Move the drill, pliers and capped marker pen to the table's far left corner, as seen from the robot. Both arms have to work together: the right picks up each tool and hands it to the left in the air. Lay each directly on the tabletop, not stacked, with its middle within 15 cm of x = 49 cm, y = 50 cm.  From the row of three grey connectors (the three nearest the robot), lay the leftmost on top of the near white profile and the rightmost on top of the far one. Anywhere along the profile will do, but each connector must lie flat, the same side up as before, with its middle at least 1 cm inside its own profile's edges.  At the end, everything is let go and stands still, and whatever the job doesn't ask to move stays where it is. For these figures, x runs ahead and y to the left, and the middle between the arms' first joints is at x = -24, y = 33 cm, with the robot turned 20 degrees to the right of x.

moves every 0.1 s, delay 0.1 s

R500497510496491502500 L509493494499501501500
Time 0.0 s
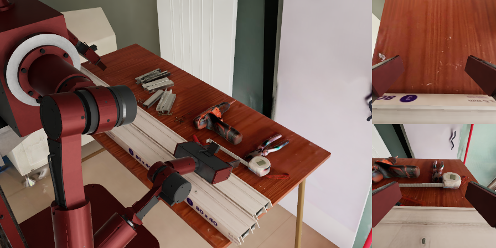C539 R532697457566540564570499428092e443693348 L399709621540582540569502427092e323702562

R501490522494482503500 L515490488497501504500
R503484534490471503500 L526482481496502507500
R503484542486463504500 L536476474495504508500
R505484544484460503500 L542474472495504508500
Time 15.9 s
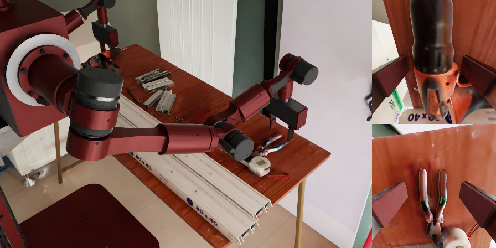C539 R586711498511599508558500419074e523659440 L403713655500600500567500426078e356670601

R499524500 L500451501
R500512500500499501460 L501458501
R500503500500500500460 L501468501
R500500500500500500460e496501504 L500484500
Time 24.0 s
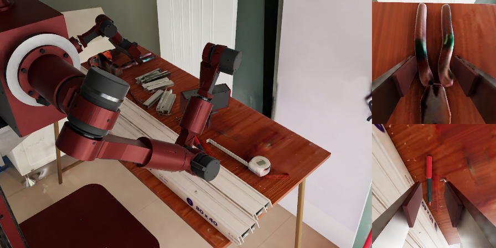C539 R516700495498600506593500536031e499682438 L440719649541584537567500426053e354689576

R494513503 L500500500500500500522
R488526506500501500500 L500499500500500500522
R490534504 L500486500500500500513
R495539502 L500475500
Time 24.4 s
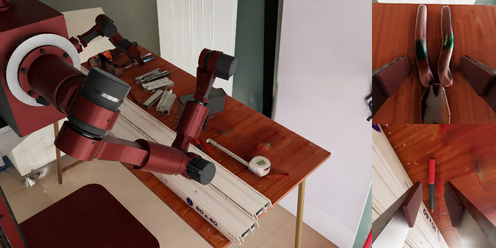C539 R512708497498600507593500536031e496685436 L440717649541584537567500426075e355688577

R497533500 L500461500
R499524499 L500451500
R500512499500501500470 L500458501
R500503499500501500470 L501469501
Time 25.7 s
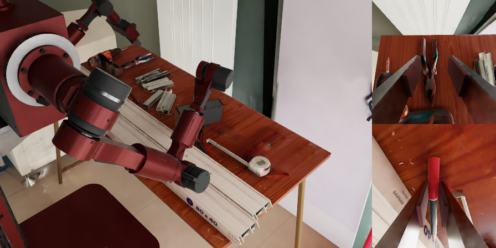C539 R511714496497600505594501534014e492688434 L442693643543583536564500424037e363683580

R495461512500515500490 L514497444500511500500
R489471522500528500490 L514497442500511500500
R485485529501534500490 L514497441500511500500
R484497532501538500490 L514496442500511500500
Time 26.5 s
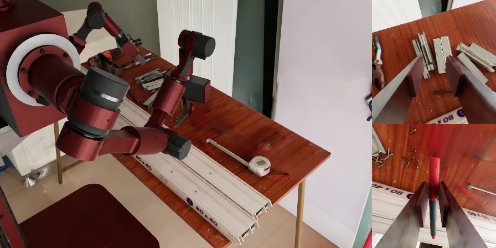C539 R501699516503600505584500446014e476677458 L454690593552583520536500407033e369689561

R482501532500538500490 L514495441500511500500
R482500532500538500490 L514495441500511499500
R483500531500537500490 L514496441500511499500
R484500529500535500490 L513496442500511500500
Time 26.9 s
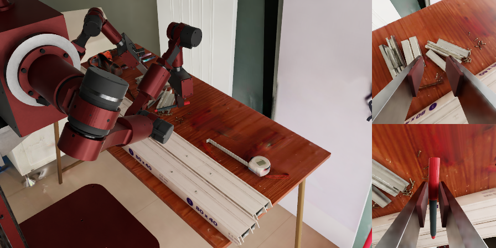C539 R494700529505600501537499407014e464669468 L461688567556582511520500402033e373689551

R488500522500526500490 L512496445500511500500
R491499516500517500490 L512496447500510500500
R496499508500509500490 L510497459499507500500
R499499502 L507498471499505500500
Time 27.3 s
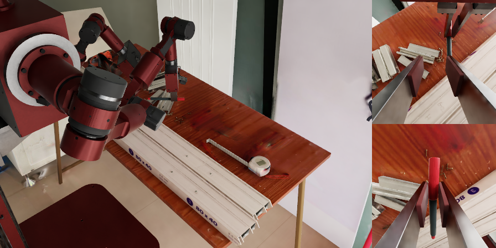C539 R489700537506600499502499400014e458661474 L466686544557582503504500400033e377688542

L503499486
L501499497e500500493
Le500501494
hold
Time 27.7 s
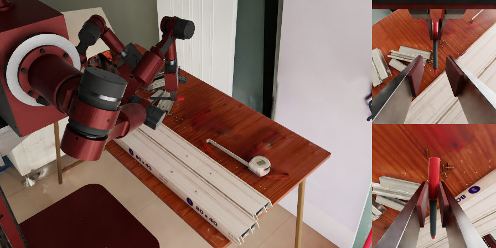C539 R489700538506600499501499400014e458661474 L467685538557582500501500400033e378687538

hold
hold
L503509499
L506518498
L507523499
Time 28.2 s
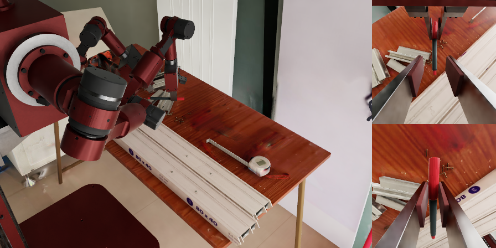C539 R489700538506600499501499400014e458661474 L468688538557582500501499400033e377688537

L509525499
L509520500e493505488
L508515500e496503486
L504509500500499500468
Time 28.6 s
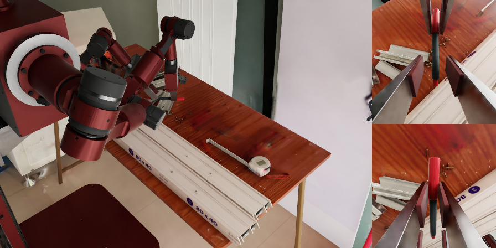C539 R489700538506600499501499400014e458661474 L472697538557583500501500400033e374690536

L501503500500499500468
L500500500500500500490
L500500500500500500490
L500500500500500500490
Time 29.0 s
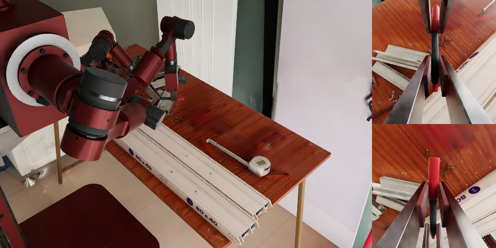C539 R489700538506600499501499400014e458661474 L473699538557582501501500400012e373691534

hold
R500500500500500500520
R500500500500500500520
R505488500500499500507
R510476501
R506482509502483498508 L496500514500497500490e498501495
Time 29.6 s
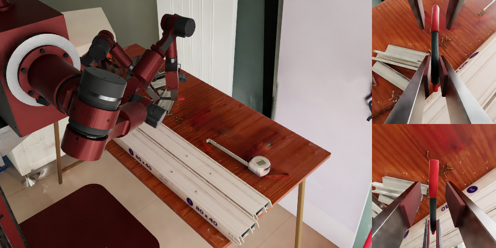C539 R490696538506600499502499400034e459660475 L473699538557582501501500400011e373691534

R499493515503468496508 L493500527500494500490e496502499
R492504517504463495500 L488500543500490500490
R487513519504461495500 L485500557500487500490
R486516519504461496500 L483500562500486500490
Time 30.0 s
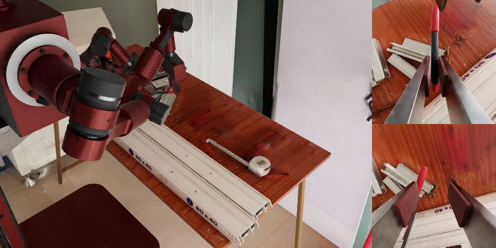C539 R489694545510599508548502412041e461660475 L469699552556583507513499401011e371692536

R486516519504460496500 L482500563500486500490
R486515518504462495500e497511493 L483500564501486500490
R487514517504464495500e497509494 L483500564500486500490
R490511513502473497500 L482500564500486500490
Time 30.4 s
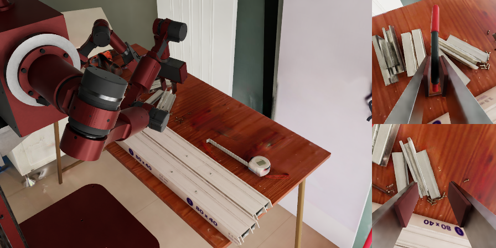C539 R484700553508597521590502456041e461665472 L461699579553583519534500406011e369692545

R493508509502481498500 L482500564500486500490
R496504505501490499500 L483499564500486500490
L483499564501486500490
L483502562501487500490
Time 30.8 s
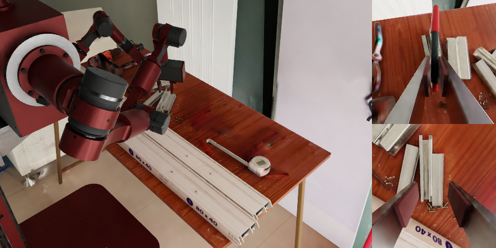C539 R481703556505597524598500479041e461667470 L453699608548583530554500416011e368691555

L483505560500487500490
L488519543500490500490
L493531527500494500490
L496533512
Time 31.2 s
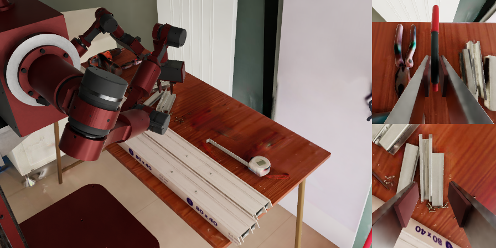C539 R481704556505597524598500479041e461667470 L448704630542582538567500426011e365689563

L499530502
L499524500
L499517500
L499509500
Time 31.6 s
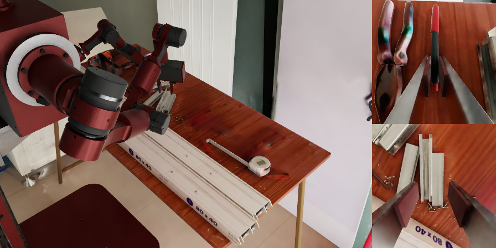C539 R481704556505597524598500479041e461667470 L447716631542583538568500427012e361692562

Re495500500 L500503500
Re495500500
hold
hold
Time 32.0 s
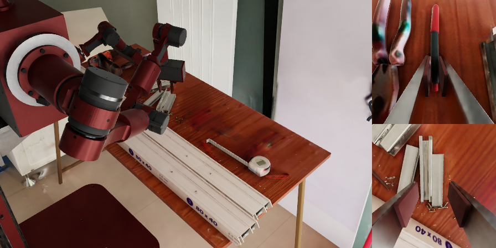C539 R481703557505597524598500479041e460667471 L447718631542583538568500427012e360693561

hold
hold
R504511504500500500460 L500499500500500500520
R508521507500501500460 L500499500500500500520
R509524507500501500485 L500487500500500500506
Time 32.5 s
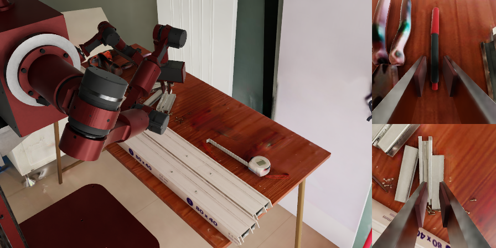C539 R482706558506597525598500479008e461667470 L447718631542583538568500427027e361692562

R508525508 L500474500
R504519504 L501460500
R501513500 L500451500
R504508502 L501458500
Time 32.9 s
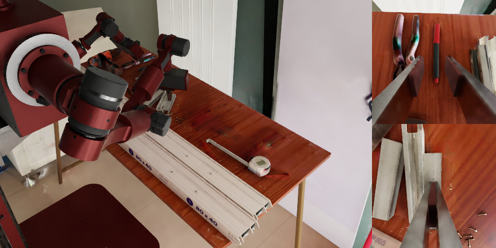C539 R485715560506597524598500478000e462667470 L446706632541583538569500427031e364690564

R507504503 L501468501
R510502504 L501483500
R513501506 L501495500
R513499506
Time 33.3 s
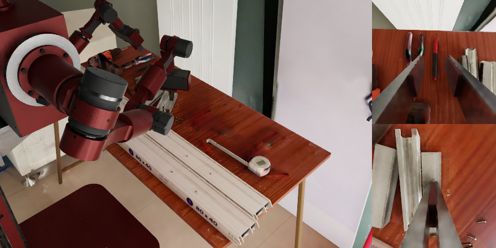C539 R487716562505597525598501478000e464666470 L446694632541582539569500427031e369685568

R500500500500500500500
R500500500
R502503501
R503502500
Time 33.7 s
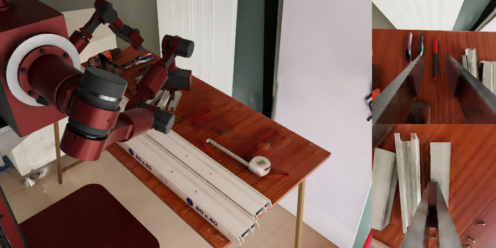C539 R488716563505597526598501478000e465666471 L446694632541583539569500427031e369685568

hold
hold
R500496500
R500493500
